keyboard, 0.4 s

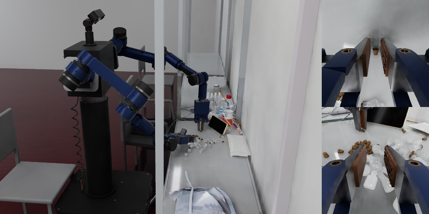R 172 821 1750, 57 31 76, 80 -1 -59, 24. L 240 837 1921, -1 100 7, 99 0 17, 14. Camera 858, 0 34 94, 100 0 0

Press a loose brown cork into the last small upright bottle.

R> d1 f2 s1 x1 L> f5 x1
